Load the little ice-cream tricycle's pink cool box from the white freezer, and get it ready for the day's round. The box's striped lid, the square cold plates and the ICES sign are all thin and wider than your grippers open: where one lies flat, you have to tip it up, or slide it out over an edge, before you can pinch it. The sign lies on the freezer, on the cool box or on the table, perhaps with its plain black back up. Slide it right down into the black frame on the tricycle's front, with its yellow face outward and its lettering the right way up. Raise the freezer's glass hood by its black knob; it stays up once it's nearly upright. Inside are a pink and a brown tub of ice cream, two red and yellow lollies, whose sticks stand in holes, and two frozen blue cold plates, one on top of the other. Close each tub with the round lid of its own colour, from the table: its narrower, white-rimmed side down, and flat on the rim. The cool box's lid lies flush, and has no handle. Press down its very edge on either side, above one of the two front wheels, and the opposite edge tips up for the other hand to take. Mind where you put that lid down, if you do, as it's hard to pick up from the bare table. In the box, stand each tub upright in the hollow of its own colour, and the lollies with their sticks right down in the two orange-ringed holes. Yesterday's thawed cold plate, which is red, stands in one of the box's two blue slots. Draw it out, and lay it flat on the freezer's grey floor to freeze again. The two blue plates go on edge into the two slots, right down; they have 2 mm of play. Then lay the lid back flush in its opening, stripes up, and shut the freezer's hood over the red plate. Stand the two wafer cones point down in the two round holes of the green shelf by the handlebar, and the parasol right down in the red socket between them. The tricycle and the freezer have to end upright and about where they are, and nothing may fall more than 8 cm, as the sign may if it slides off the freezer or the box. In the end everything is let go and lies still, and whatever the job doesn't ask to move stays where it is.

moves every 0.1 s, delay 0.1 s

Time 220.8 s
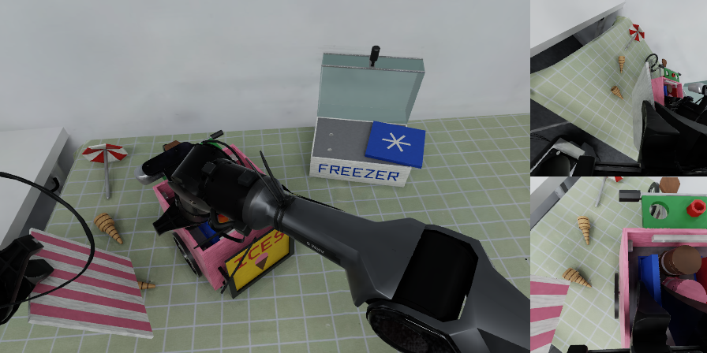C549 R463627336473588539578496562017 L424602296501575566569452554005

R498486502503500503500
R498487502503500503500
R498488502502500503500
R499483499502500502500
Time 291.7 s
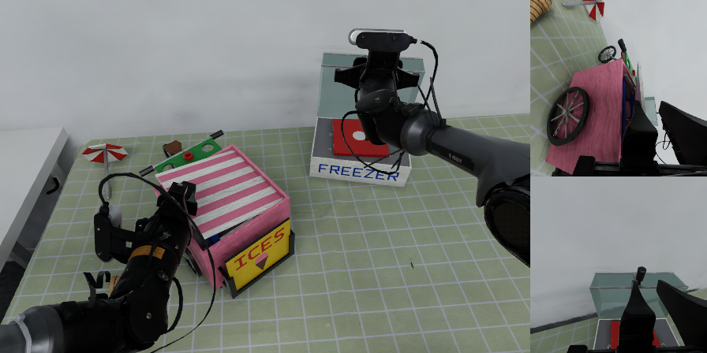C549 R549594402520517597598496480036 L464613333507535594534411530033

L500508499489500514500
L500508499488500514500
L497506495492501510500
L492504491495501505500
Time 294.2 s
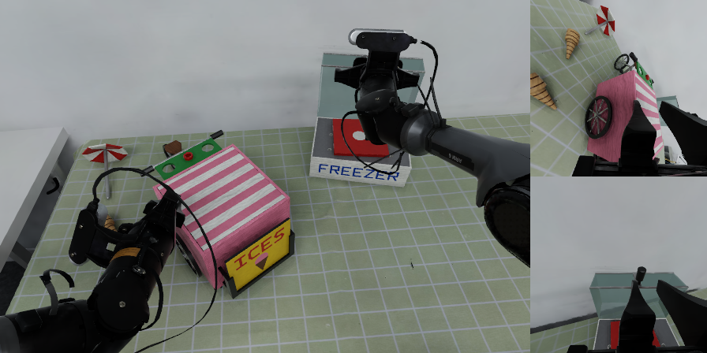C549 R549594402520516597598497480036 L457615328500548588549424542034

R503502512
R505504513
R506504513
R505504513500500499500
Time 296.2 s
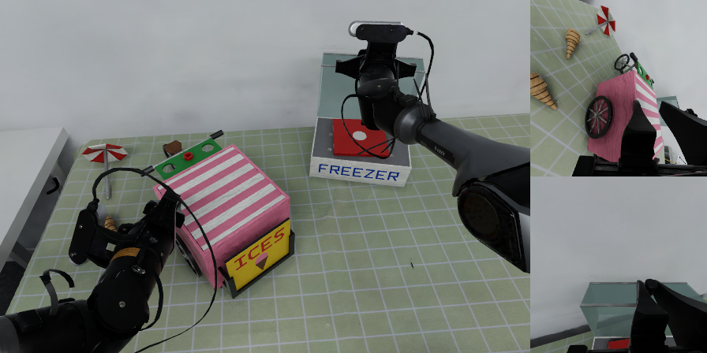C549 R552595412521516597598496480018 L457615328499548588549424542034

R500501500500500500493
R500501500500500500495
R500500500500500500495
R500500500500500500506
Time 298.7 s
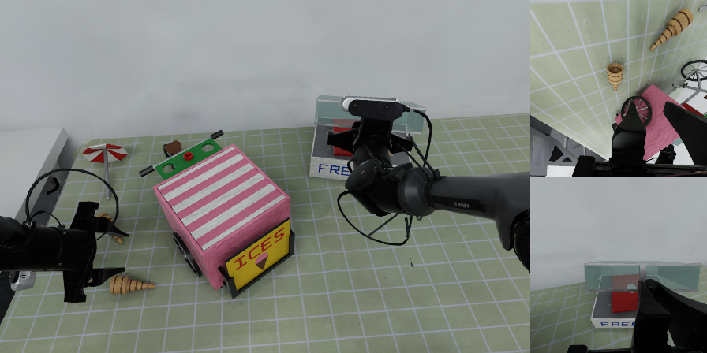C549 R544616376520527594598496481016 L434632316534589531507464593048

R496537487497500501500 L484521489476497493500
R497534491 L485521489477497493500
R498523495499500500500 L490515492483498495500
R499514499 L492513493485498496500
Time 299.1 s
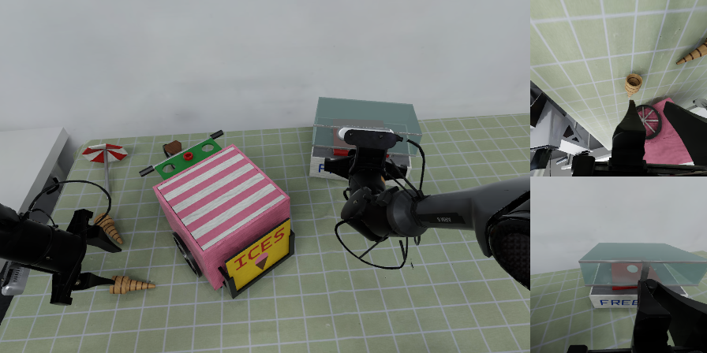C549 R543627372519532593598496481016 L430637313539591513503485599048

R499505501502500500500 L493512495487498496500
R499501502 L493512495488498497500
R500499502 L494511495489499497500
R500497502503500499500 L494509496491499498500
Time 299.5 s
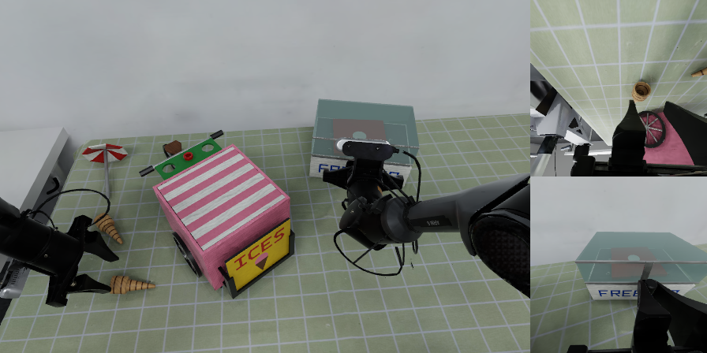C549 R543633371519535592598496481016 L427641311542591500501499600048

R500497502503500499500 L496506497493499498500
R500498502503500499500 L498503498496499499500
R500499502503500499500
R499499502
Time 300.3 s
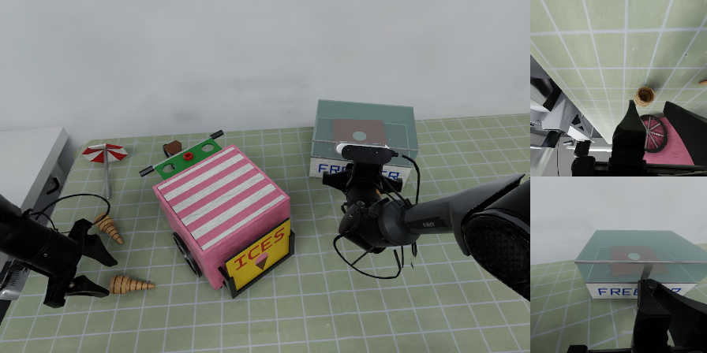C549 R543634371519534592598496481016 L426642311543590496500504600048

R500499502
R499499502
R499499502
R499499502
R499499502501500500518 L501507501
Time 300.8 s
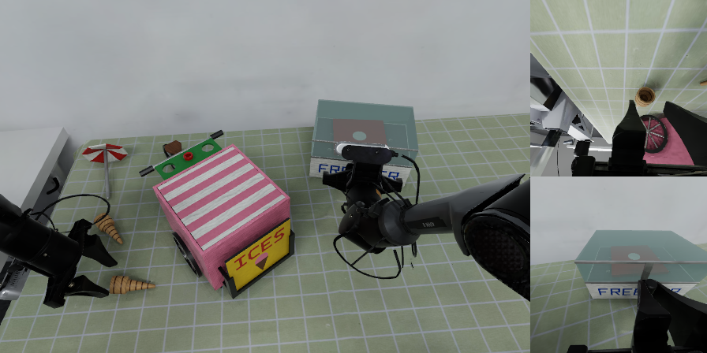C549 R543634371519534592598496481016 L426642310544590496500505600048

R500499502501500500518 L502512502500499500500
R500499502502500499511 L502513502
R500497501 L503512502
R501497501 L505511501
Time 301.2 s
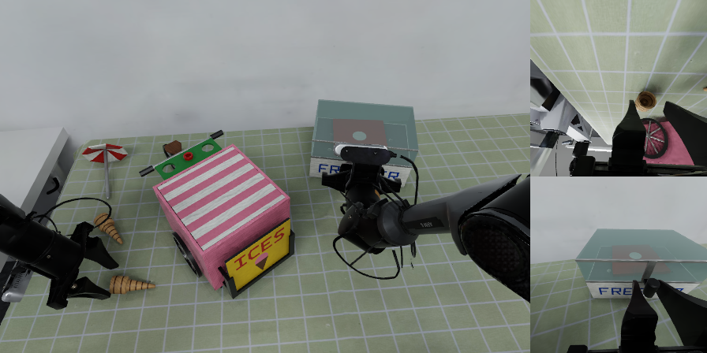C549 R543635371519534592598496482033 L426645311544590495499506600048

R501496501 L506511501
R501497500 L507511501
L507510501
L507510501
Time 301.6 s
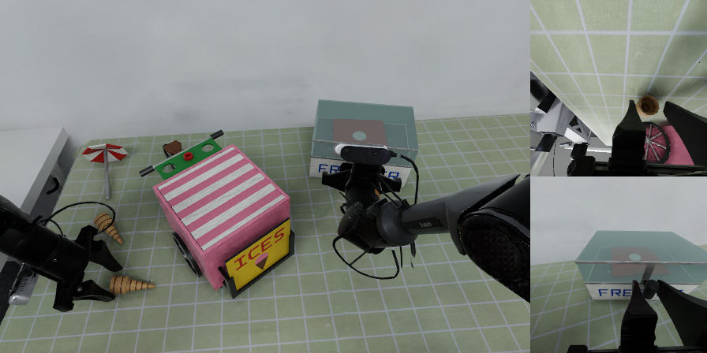C549 R543634371519532593598495481033 L427648311544590495498506600048

L506508501
L504505501
L503503500
L503502500501499500495
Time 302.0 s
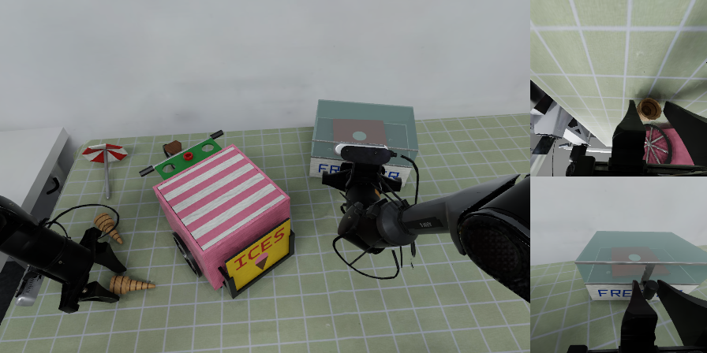C549 R543634371519532593598495481033 L428649311544590495498506600048

L503502500501499500495
L503502500501500500493
L502501500501500500493
L501501500501500500493
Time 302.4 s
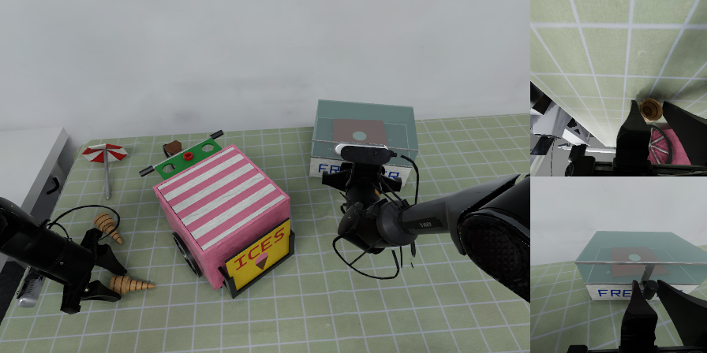C549 R543634371519532593598495481033 L428650311544590496498505600040

L501500500501500500493
L500500500500500500493
L500499500500500500493
L500499500500500500493
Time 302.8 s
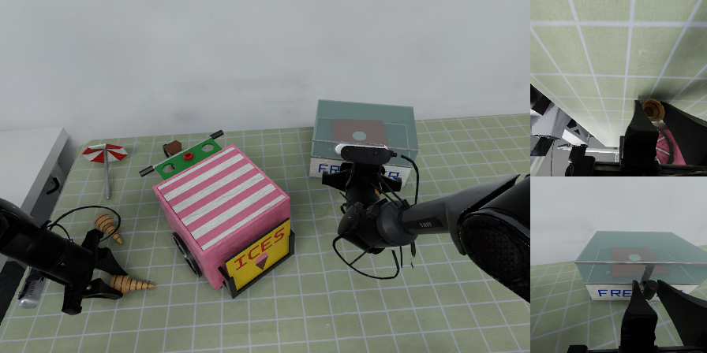C549 R543634371519532593598495481033 L429650311544590496498505600031

L500499500500500500495
L500499500500500500495
L500499500500500500507
hold
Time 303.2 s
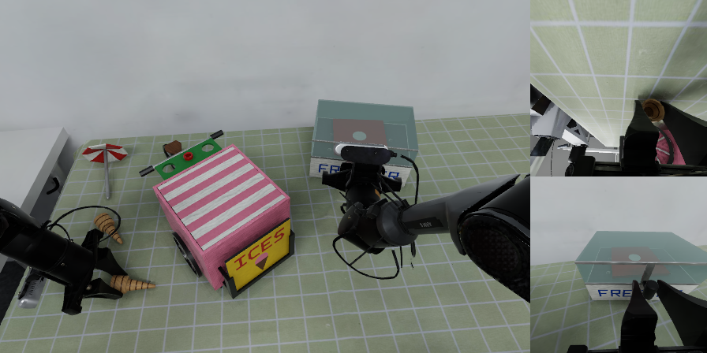C549 R543634371519532593598495481033 L429650311544590496498505600031

hold
hold
R499497493 L500486500500501501500
R497495486 L500472499
R496493481 L500464501503506506500
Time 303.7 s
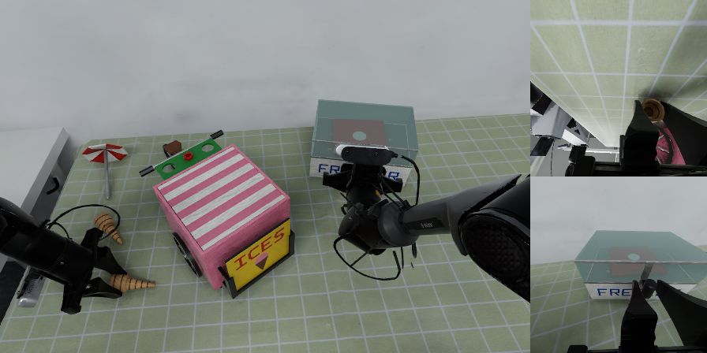C549 R543633370519532593598494481033 L429647311543590497498504600031

R495492479 L500464503505511510500
R499487480501494502500 L501464507507514514500
R502482481501488502500 L501463510508514515500
R501478482502482502500 L501461514509514515500
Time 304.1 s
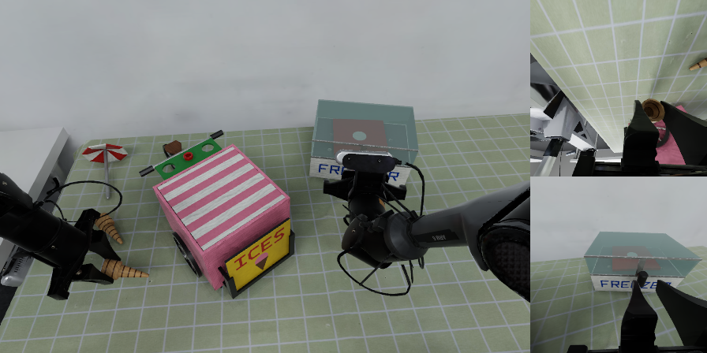C549 R542630363516532593599495485033 L429636312533594499510497599031

R500477483502480502500 L501461517509513515500
R498478482502479502500 L502460520509513516500
R497479481502478501500 L503460521510513516500
R496479480501478500500 L504460522510513516500
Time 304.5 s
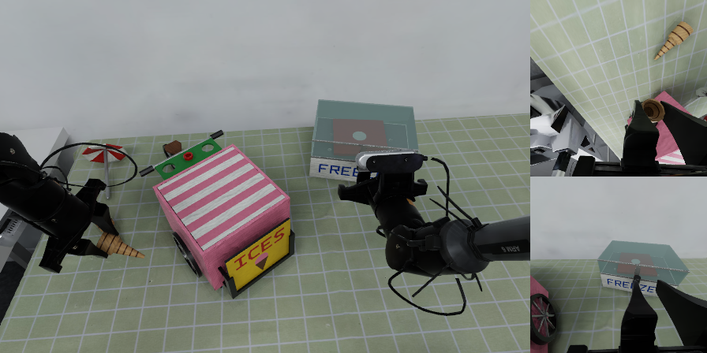C549 R543621357495528596600497506033 L430624318517598506528489596031

R496478479501479500500 L505460524510513516500
R496478478501480500500 L506461525511512516500
R496479478501480499500 L506462526511512516500
R496480477501481499500 L507465527511512516500
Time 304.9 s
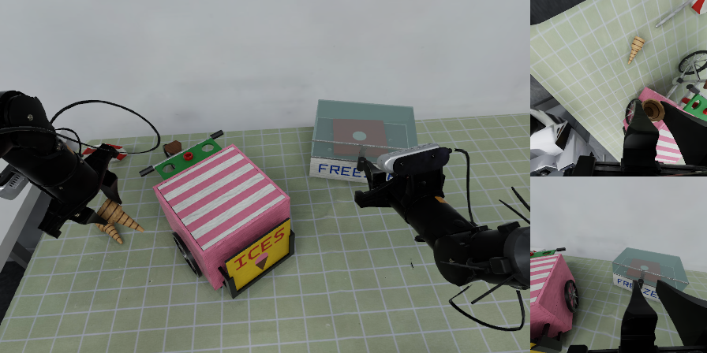C549 R542613350472525593596497529033 L432612327503599517545484588031

R496481477500482498500 L509466529511512516500
R497489484499489498500 L511471531511511517500
R499497492498495498500 L513475533511511517500
R502503498 L516481534511511517500
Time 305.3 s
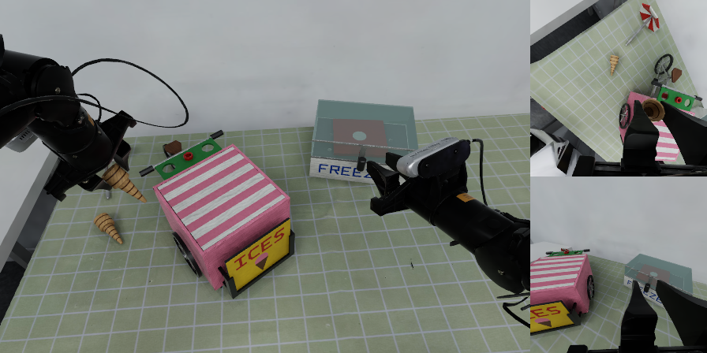C549 R540606344456523587589496546033 L436602336490595530560482578031

R504504501 L519484536511511517500
R503503501 L512490527508507512500
R503503501 L515492529508508512500
R502502501 L519493533510509513500
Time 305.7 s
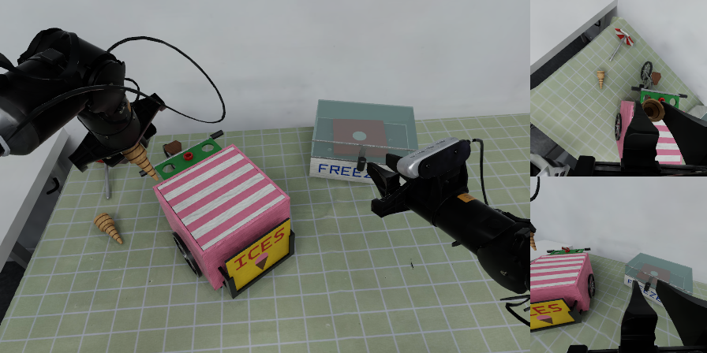C549 R541606344456524586588496546033 L441598345479589540572486568031

R502501501 L526495538511511515500
L529497540512512516500
L520497529509509511500
L520499527509508511500
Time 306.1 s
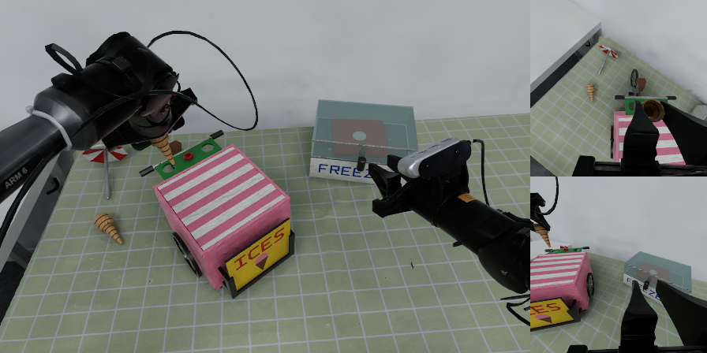C549 R541607344457525587589496546033 L450598356471580552583494556031

L520500526509508511500
L522501526509508510500
L521502522507507509500
L517502518506506507500
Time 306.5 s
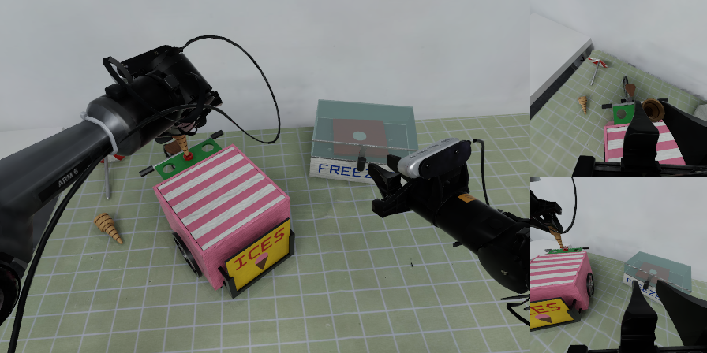C549 R541607344457525587589496546033 L455599362467574559587499550031

L514501515506505506500
L512501513505504504500
L511500512504504503500
L510500511504503503500
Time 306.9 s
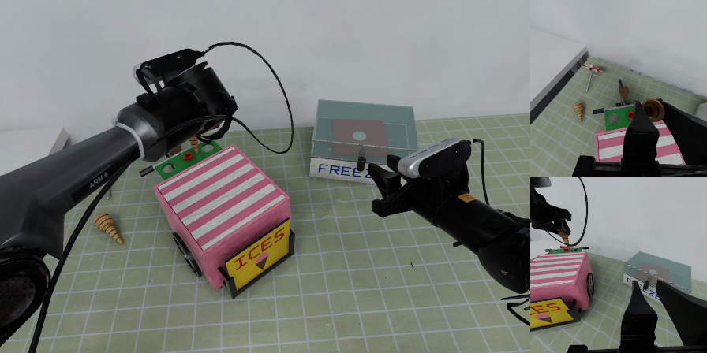C549 R541607344456525587589496546033 L459601365466570563589503545031

L509499511504503503500
L509499511504503503500
L509500510504503503500
L507498508504502502500
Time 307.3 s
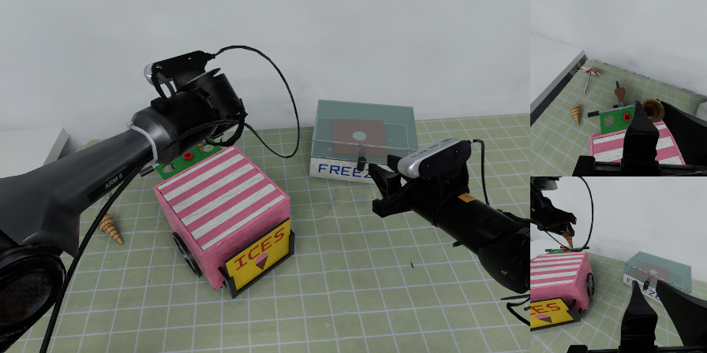C549 R541607344456525587589496546033 L461602367465567565590505543031

L504498507503502501500
L503497506
L502497506
L501497505
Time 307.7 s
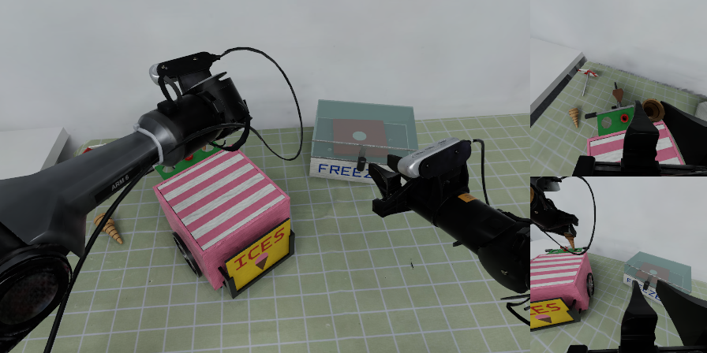C549 R541606344456525587589496546033 L462602368465566566591506542031

L501497505
L501497505
L500498503
hold
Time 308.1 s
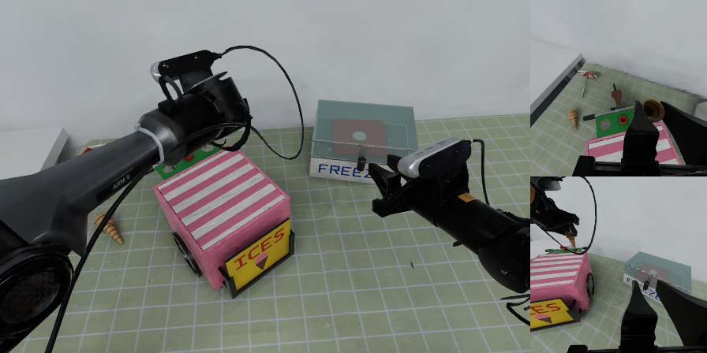C549 R541606344456525587589496546033 L463601369466565568591505541031

hold
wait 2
L501502500501500499500
L502503501503500499500
L501513500
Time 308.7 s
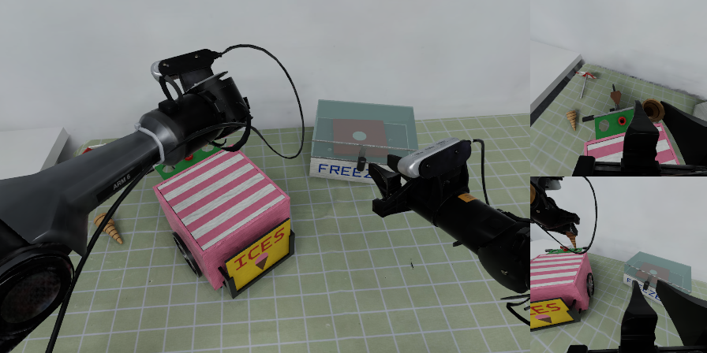C549 R541606344456525587589496546033 L463601369466564569591504541031

L500521499
L500517498
L501518499
L501518499
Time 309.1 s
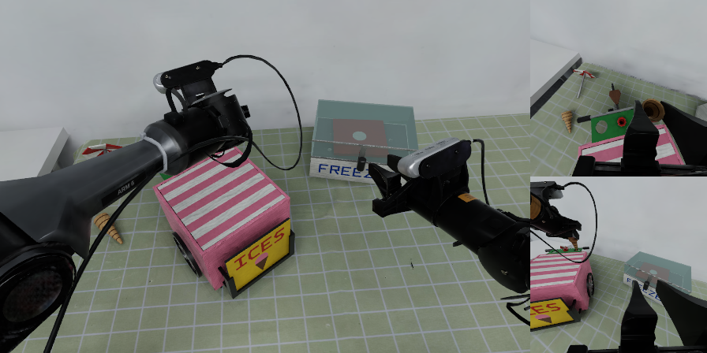C549 R541606344456525587589496546033 L463606370467563570591503541031

L501518498
L501515498
L500512498
L501511498
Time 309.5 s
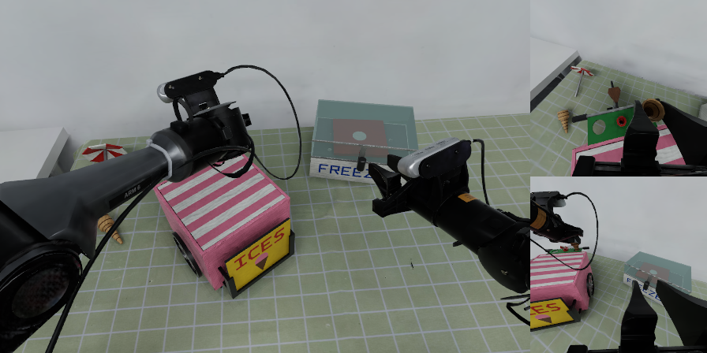C549 R541606344456525587589496546033 L463610370467563570591502541031

L500512498
L500513497
L500514497
L500513498
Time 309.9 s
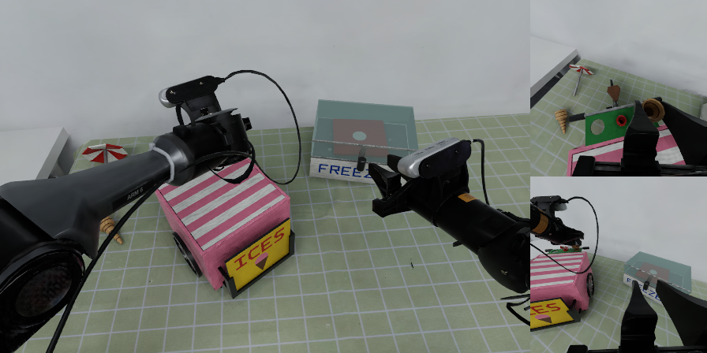C549 R541606344456525587589496546033 L463612370467563570591502541031

L500510498
L500507498
L500507499
L500507499
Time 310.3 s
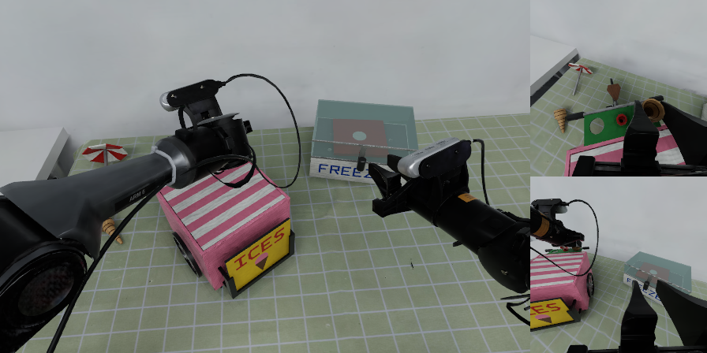C549 R541606344456525587589496546033 L463613370467563570591502541031

L500506499
L500504499
hold
hold
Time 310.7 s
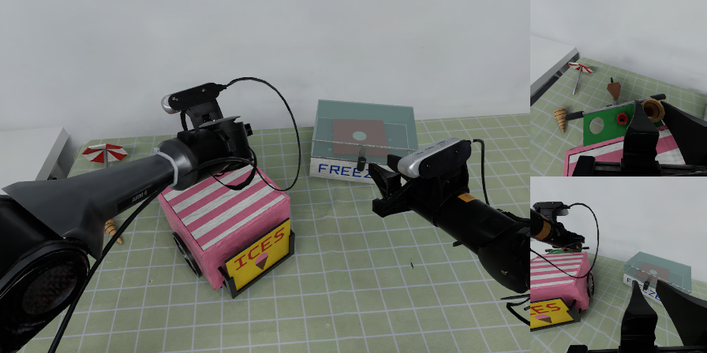C549 R541606344456525587589496546033 L463615369466563570591503541031

hold
L500500499500500500514
L500500499500500500510
hold
L500498500
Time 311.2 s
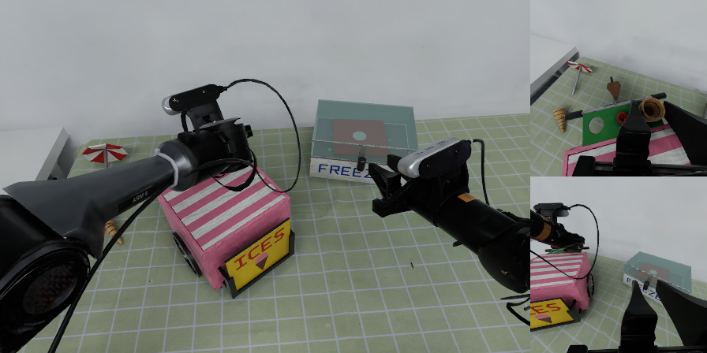C549 R541606344456525587589496546033 L463615369467563570591503541041

L499498500
L500498500
L502493493
L504487487500499500500
L507483482
L506480479
L489480482496497497507
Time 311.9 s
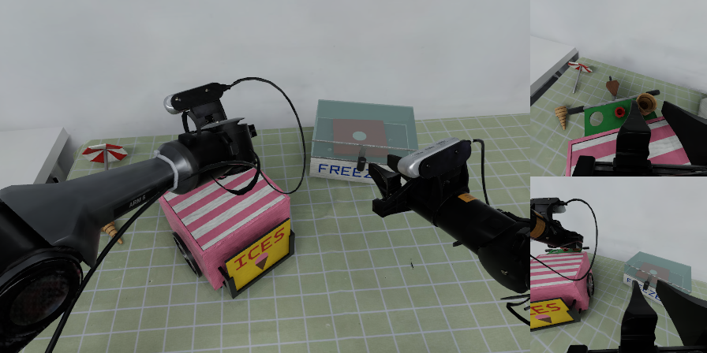C549 R541606344456525587589496546033 L466611366468563571592502540041

L473480487492495494507
L462479490490494492500
L455485492488492490500
L454491493487492489500
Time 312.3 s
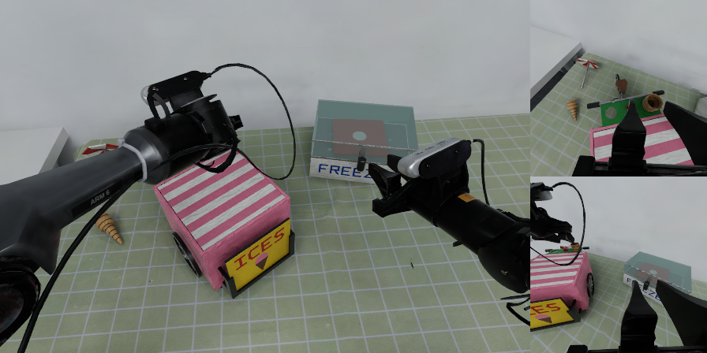C549 R541606344456525587589496546033 L459607362469570564590500544048

L462495494489494491500
L464503494488495490500
L463507495488495489500
L469508496489496490500
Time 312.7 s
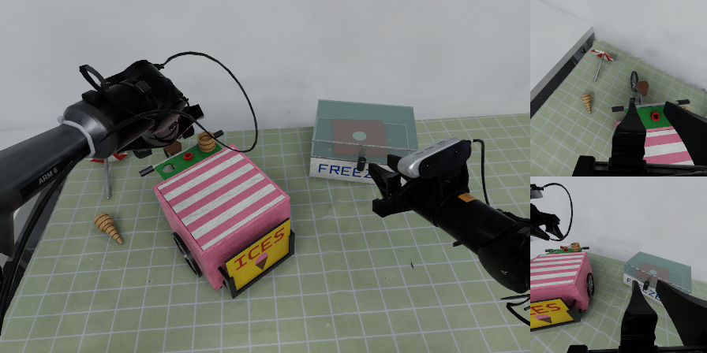C549 R541606344456525587589496546033 L443608360472583549585497552048

L468510496489496490500
L467514496489496490500
L470517496489497490500
L469521495488497489500
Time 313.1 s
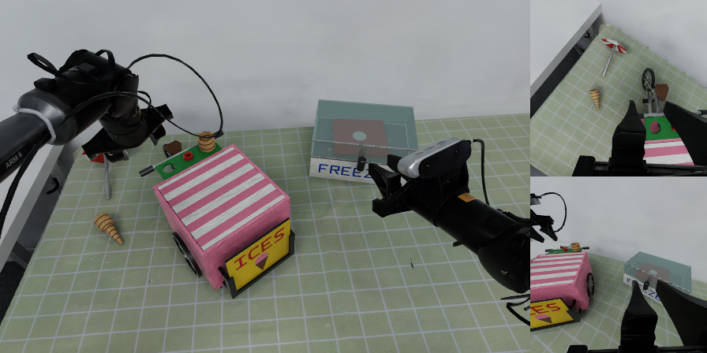C549 R541606344456525587589496546033 L434611359478590539582495557048

L469523495488497489500
L472522495489497489500
L474524493489498488500
L475527490489498488500
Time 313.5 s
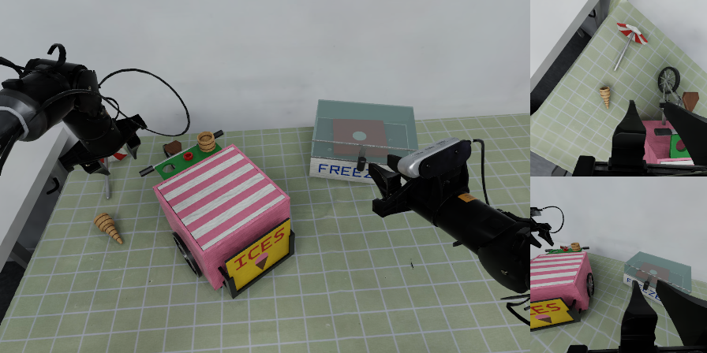C549 R541606344456525587589496546033 L423619357487596526579495561048

L477527490489499488500
L479529488490499487500
L481530486490499487500
L483529486491499488500
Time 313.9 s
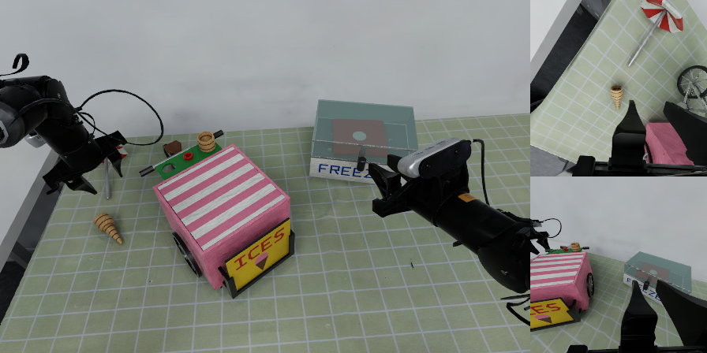C549 R541606344456525587589496546033 L413629353499599513576492565048

L489522488493500491500
L492519488493500491500
L494517489494500492500
L495516490495500492500
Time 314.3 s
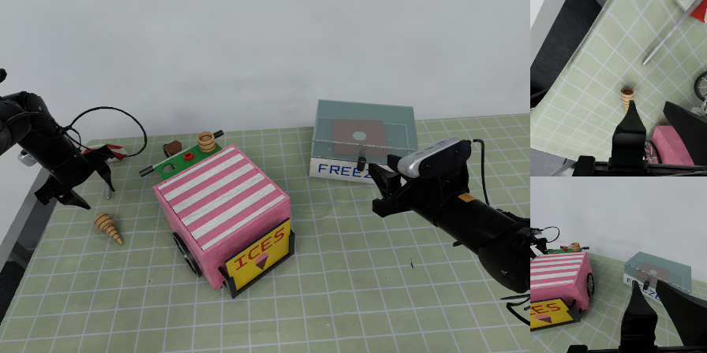C549 R541606344456525587589496546033 L409636350507600505574491566048

L495514491496500493500
L497511492496500494500
L498509493496500495500
L499508494497500495500
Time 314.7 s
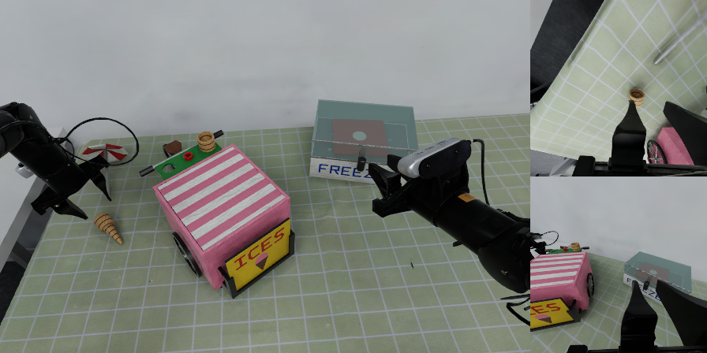C549 R541606344456525587589496546033 L407640348512599501574490567048

L499507495498500495500
L498506495498500495500
L499507495498500495500
L500505496498500496500
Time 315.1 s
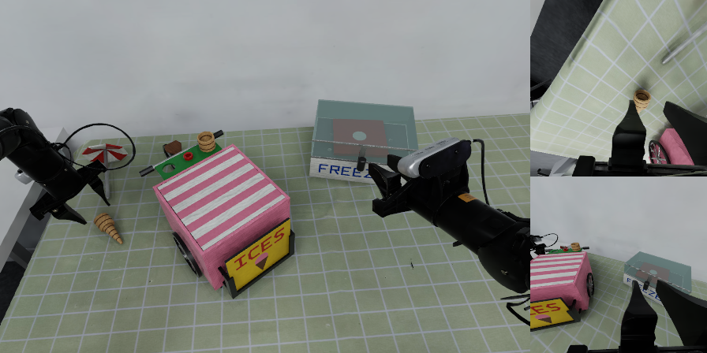C549 R541606344456525587589496546033 L406642347514599500573489567048

L502502497498500497500
L503500497
L503499498
L502499499
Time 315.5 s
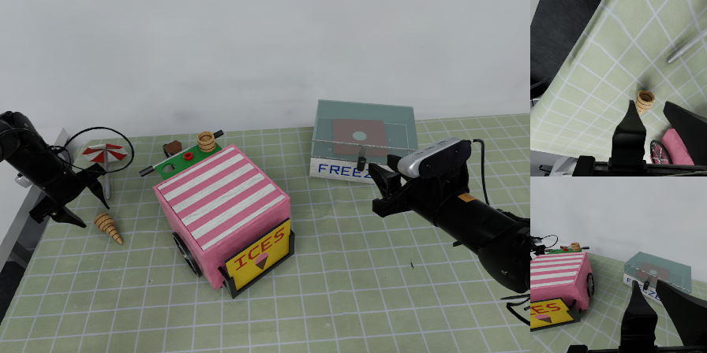C549 R541606344456525587589496546033 L405643346515599498573490567048

L502499500
hold
hold
hold
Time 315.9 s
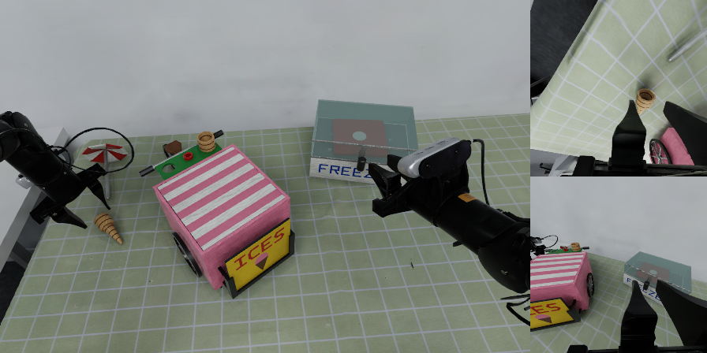C549 R541606344456525587589496546033 L406643345517599498573489568048

hold
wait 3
L501507501
L503512502501501500500
L503514503
